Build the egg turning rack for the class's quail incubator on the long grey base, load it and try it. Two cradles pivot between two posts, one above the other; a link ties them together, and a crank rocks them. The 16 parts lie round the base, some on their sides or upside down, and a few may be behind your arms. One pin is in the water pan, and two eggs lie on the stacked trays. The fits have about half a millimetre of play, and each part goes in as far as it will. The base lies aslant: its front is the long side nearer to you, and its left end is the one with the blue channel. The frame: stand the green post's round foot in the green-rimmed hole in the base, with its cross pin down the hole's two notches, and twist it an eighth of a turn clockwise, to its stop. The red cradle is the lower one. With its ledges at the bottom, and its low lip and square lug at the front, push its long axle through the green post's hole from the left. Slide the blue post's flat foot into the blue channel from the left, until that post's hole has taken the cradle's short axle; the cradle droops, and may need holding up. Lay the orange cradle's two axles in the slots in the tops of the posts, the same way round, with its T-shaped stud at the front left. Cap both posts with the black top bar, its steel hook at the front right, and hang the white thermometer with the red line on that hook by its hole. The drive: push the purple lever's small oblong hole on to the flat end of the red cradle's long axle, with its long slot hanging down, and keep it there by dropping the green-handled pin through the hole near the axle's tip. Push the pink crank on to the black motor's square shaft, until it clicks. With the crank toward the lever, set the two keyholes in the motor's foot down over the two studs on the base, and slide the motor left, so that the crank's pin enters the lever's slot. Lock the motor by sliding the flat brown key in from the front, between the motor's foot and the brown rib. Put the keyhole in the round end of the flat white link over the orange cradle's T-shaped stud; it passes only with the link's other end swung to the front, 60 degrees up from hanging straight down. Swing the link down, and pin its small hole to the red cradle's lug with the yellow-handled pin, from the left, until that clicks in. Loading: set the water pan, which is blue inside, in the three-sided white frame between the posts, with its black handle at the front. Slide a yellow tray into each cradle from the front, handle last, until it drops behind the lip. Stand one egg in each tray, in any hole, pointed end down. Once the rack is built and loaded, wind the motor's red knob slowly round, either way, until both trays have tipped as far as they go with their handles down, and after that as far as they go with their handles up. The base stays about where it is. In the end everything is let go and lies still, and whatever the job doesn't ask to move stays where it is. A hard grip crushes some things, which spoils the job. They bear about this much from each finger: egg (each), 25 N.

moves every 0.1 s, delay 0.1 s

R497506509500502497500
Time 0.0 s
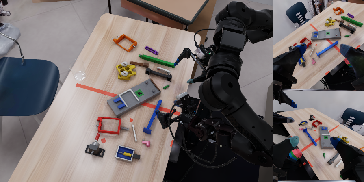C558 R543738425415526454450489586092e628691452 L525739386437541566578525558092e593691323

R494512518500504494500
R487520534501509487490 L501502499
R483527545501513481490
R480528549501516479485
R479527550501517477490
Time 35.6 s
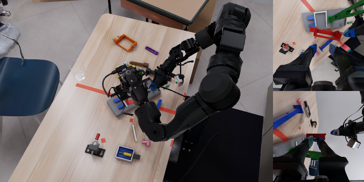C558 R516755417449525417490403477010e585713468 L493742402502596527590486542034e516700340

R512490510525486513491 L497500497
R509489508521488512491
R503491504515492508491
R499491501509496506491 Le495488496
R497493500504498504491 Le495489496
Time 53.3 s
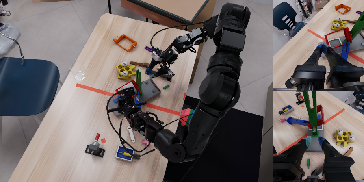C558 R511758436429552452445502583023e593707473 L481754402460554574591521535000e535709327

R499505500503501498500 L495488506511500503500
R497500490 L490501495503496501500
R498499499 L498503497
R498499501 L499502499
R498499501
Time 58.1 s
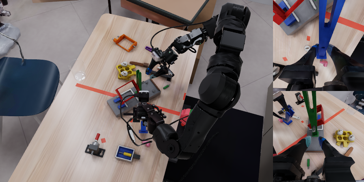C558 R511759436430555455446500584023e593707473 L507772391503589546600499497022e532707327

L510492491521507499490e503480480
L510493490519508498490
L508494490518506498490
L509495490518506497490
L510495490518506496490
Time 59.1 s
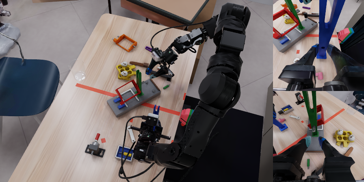C558 R511759436430555455446500584023e593707473 L518766383529539588595499469022e532703324

L499507491504501499490
L498508496
L497506500
L497505501
L497502500
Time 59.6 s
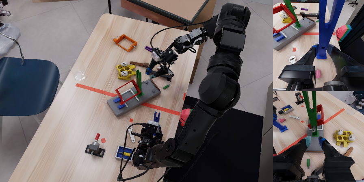C558 R511759436430555455446500584023e593707473 L519770381530535588595498468022e531707328

L497500500e504503500
Le504503499
L498499500
hold
hold
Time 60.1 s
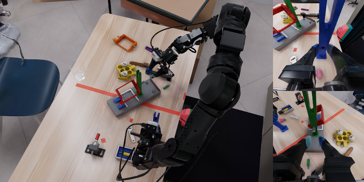C558 R511759436430555455446500584023e593707473 L518770381530535589595499468022e531708329

hold
L501501499500500499514
L503501499500501498514
L499497490500501499511
L495494482
L494496476498491501500
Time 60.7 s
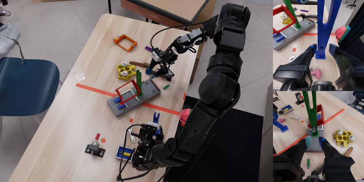C558 R511759436430555455446500584023e593707473 L519769379532533589594498467034e532707328

L497500474497483501500
L507500484496474498500
L509498496496467498500
L515493502497465497500
L515491504497462497500
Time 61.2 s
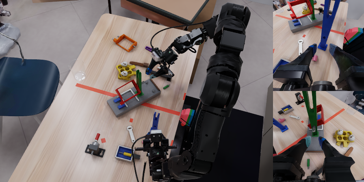C558 R511759436430555455446500584023e593707473 L517769372489540591599497513034e543701317

L515489506497462497500
L514488508497461497500
L512487510498460497500
L512486512498460497500
L508485513498465498500
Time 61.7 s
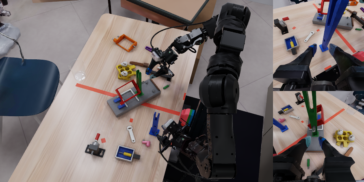C558 R511759436430555455446500584023e593707473 L521764373432547557564499577034e559698312

L505485515499470498500e548520525
L501489512500481499500e540514522
L500493507501490499500
L498496501499497500500
L499497501
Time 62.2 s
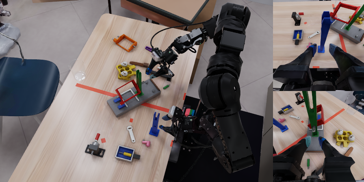C558 R511759436430555455446500584023e593707473 L522760379418550528532500595034e574705320

hold
hold
hold
L492503501
L486509503500501501500
L483510504
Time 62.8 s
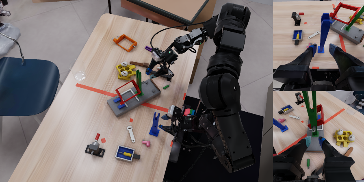C558 R511759436430555455446500584023e593707473 L521760380418550528532500595034e575706321

L485510504e508509513
L491505503500500500466e511506511
L498503499500499499466
L502503499500500499481
L501502499500500500487
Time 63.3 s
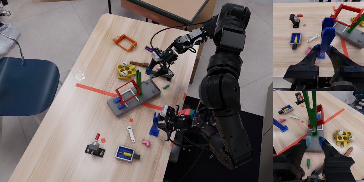C558 R511759436430555455446500584023e593707473 L516762381417549528532500595014e576709325

L501502499499500500487
L501502499499500499487
L501502499
L500502499
L500502499
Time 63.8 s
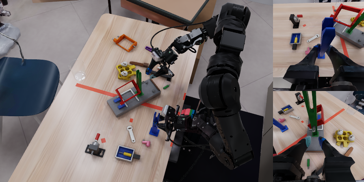C558 R511759436430555455446500584023e593707473 L516762381417548529533500594014e575709324

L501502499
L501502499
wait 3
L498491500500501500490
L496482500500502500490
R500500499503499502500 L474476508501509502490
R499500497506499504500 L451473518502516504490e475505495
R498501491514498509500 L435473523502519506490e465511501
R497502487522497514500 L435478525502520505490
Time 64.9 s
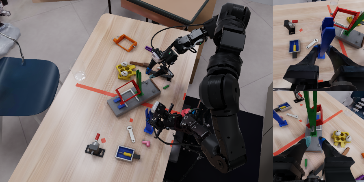C558 R509759437425555462446484583023e593707473 L502757386427553543550498586014e565709323

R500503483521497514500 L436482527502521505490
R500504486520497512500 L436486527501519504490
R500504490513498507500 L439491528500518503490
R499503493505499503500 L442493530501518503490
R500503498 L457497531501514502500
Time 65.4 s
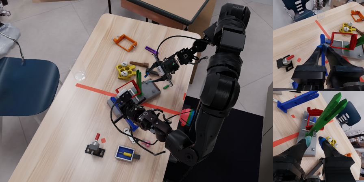C558 R508759432417549473449452571023e592710469 L475752399444550567576499565000e543714329

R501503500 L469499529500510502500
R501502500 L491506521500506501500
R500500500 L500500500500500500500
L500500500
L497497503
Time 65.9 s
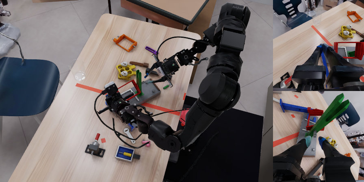C558 R508760431417549474449451571023e592711469 L467754407453550572583499556000e532715339

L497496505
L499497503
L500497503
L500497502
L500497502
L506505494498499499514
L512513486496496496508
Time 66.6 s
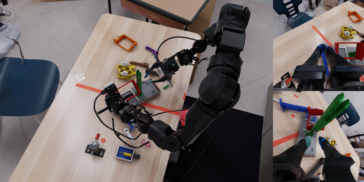C558 R508760431417550474449451571023e592711469 L466753407451550572582499557004e533715338

L526528473490491491516
L536538464487488488511
L541540467487489487520
L538538469488490488514
L528529479492494492510
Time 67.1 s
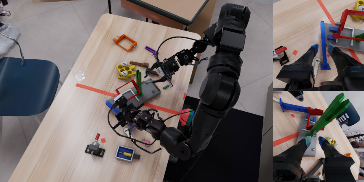C558 R508760431417550474449451571023e592711469 L482771392452573549570497571032e542716333

L520523485495496494500
L509512493497498497500
L503505497
hold
hold
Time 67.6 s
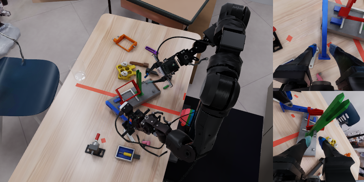C558 R508760431417550474449451571023e592711469 L487777389454577544567498574036e545716332

hold
L498505505
L496509511501500499500
L494510512
L492510508
L495507503500501500464
L498502501500501500464
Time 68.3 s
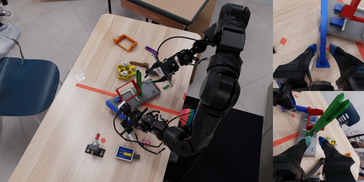C558 R508760431417550474449451571023e592711469 L485782392456578544567496574028e543718337

L499500500500500501480
L499499501500500501487
L500499501500500500487
L500499501500500500487
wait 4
L500493499
L500487498
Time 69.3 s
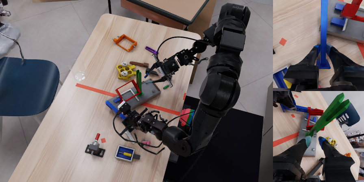C558 R508760431417550474449451571023e592711469 L485782392456578544567497574014e544718337

L517481488498492499490
L533479476494484496490
L549493482494480492490
L551504488494475491490
L537514497496481492490
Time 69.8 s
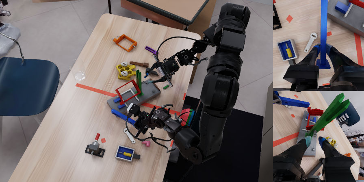C558 R508760431417550474449451571023e592711469 L502778383454587519540501591014e553717332

L520519503499490494490
L504516502500495498490e515508517
L499512499e513506514
L500506499
L500502498
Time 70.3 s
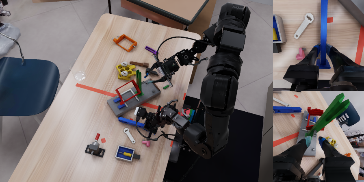C558 R508760431417550474449451571023e592711469 L507784385457589515532499595014e561721338

L498500498
L498500499
hold
L499499499500501501514
L500499499500501500514
L505492497500500500510
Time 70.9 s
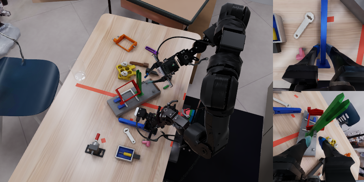C558 R508760431417550474449451571023e592711469 L506784385457589515532499595021e561721338

L509484495
L495481499498500497500e500501502
L479481505497500493500e485506513
L469486513495500482507
L468494514491500472507
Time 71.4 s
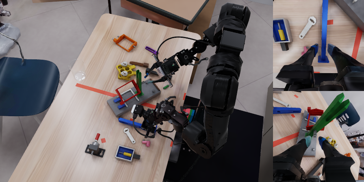C558 R508760431417550474449451571023e592711469 L503777385471595510533500595029e554720342

L471498512489500469506
L479500510489500468500
L487502505491500476500
L492502502493499484500
L500504500495500489500
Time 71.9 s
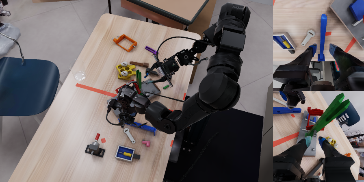C558 R508760431417550474449451571023e592711469 L492777389513599495532500595035e529717359

L501503500498500494500
Le493495499
Le495497496
L499500496
L499500496
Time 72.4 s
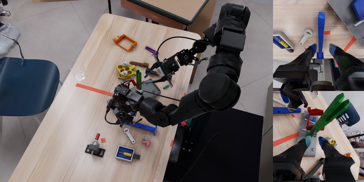C558 R508760431417550474449451571023e592711469 L493778390521598493533500594035e524714363

hold
hold
hold
hold
hold
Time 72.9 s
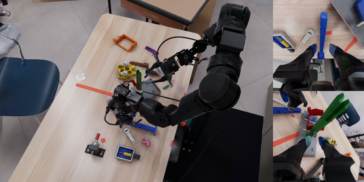C558 R508760431417550474449451571023e592711469 L493778390521598493533500595035e524714362

hold
L500508499
L500515498
L505518499
L506518502
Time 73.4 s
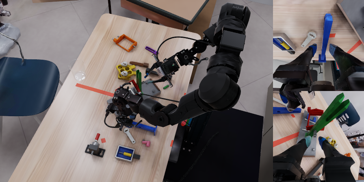C558 R508760431417550474449451571023e592711469 L493783388520598492532501595035e524714363

L505511502500501500465
L503503502500500499465
L501500503501500500481
L501500502500501500487
L501500502500501500487
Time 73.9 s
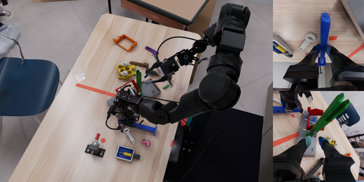C558 R508760431417550474449451571023e592711469 L493786388520598492532501595014e524714365

L501500502501500500487
L501500502
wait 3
L500495500
L500489499
L491474502502503507490
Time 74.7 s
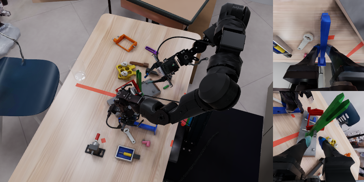C558 R508760431417550474449451571023e592711469 L494784389521598493533500595014e525714362

L483462506504505515490
L476458512509510525490
L472458515512513532490e507500465
L473463514514515534490e509499464
L474465515517516534490
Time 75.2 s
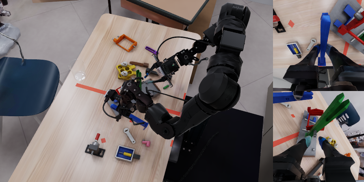C558 R508760431417550474449451571023e592711469 L483766394482598506545503589014e529716351

L477470515519516532490
L478473514520516530490
L480478512521516526490
L481482509521515524490
L482487507521513521490
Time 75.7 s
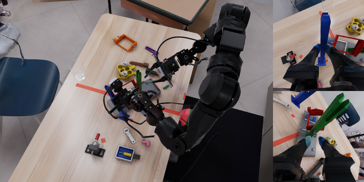C558 R508760431417550474449451571023e592711469 L472751403443565551569504572014e536716338

L483491506520512518490
L487496506518512515490
L489500506518511513490
L496508506514508508490
L501516503509505504490
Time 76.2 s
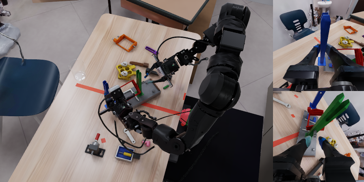C558 R508760431417550474449451571023e592711469 L466747408445523580583503556014e535716339

L504516502504502502490
L505515503
L503506502
L501501501
hold
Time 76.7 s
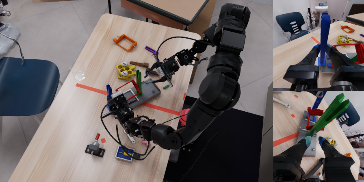C558 R508760431417550474449451571023e592711469 L468754409447518583584502554014e534717343

L499498500
L499498500
L499498500
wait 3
R495504498
R490509496
R488511496
R488511497
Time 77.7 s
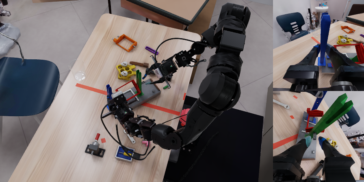C558 R505761430417549474449451571023e590713467 L468754409447518583584502554014e534717343

R493506498500500500477
R498503500500500500477
R500502501500500500490
R500502501500500500491
R500502501501500500491
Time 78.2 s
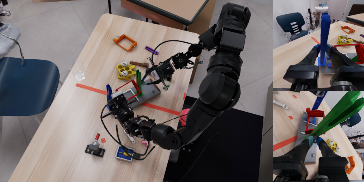C558 R502763429417549474449452571010e588714465 L468754409447517583584502554014e534717343

R500502501
hold
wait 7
R501501502495500498491
R502501502490501495491
R502501501488501494491
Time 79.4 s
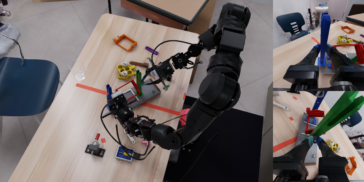C558 R502763429418549471449458575010e588714465 L468754409447517583584502554014e534717343

R501500502487501494491
R501500502486500494491
R502500502486500494491
R502500502487501493491
R501499502487501493491
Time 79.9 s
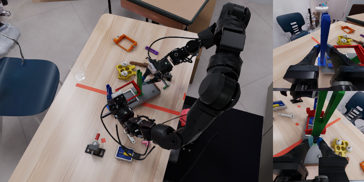C558 R503763429422549461447481583010e588714466 L468754409447517583584502554014e534717343

R501499501488501495491
R501499500489501496491
R501499499493500497491
hold
hold
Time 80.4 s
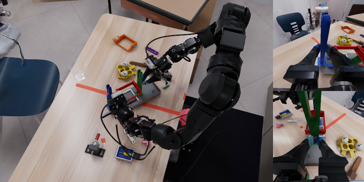C558 R503763429425548454447500585010e587714466 L468754409447517583584502554014e534717343

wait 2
L501502501
L503505503
L503505503
L502503502
L501502500
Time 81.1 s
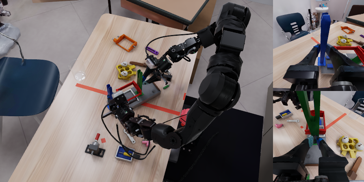C558 R503763429426548453447500585010e587714466 L468754409446517583584502554014e534718344

L501502500
L501502500
L501502500
L501502500
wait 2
L502501501501499499490
L504500503
L506499505
L507499505
L506499504
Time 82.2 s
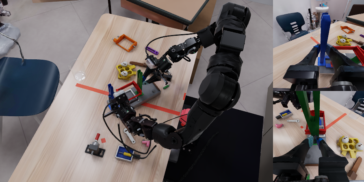C558 R503763429426548453447500585010e587714466 L470755410446517582584502555014e535718344

L506499504
L508500505
L509500506
L508500506
L508500505
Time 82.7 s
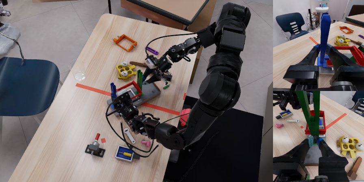C558 R503763429426548453447500585010e587714466 L472755412445517582583502555014e537719343

L508500506
L508500506
L508500506500502499490
L508500506
L506500504
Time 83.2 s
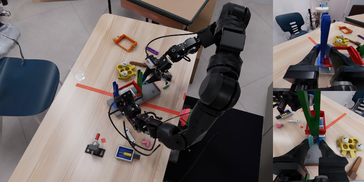C558 R503763429426548453447500585010e587714466 L475755414446517582583502555014e539719343

L504500503
L502500502
L502500502
L502500502
L503500502
L502500502
L502500501
hold
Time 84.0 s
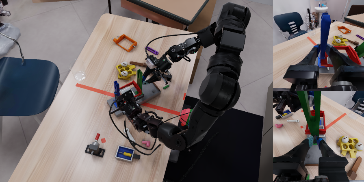C558 R503763429426548454447500585010e587714467 L476755414446517583584501554014e539719343

hold
R500500500500500500514 L501500500500500500514
R500500500500500500510 L500500500500500500510
R507496505500500500506 L503499491500500500506
R514491510 L506498481
R518495525501502500500 L503491467501497499500
R516500536502505500500 L497483459504496499500
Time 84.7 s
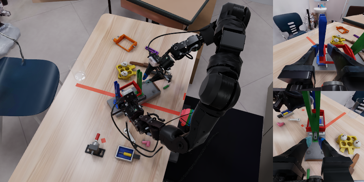C558 R507762432426549453447500585019e590712469 L478753411447516583584500554023e541718339

R509511552505515498500 L492481456506495500500
R501518560506524497500 L491482457508495499500
R496522564506532494504 L494490465505496499500
R494521563505537493500 L496498473502497500500
R490518557501538492505 L498501486
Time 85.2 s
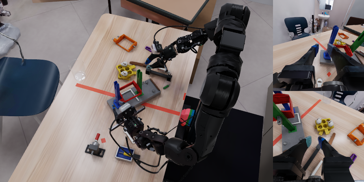C558 R508767461417555489482494598021e593709470 L476745393442507581581492558023e545714328

R489517555498538492500 L497502491
R484513555496537492505 L497501495
R483512554493537491500 L497501495
R483509549491532492500e457509488 L497501496
R483506544491526493500e454502493 L497501496
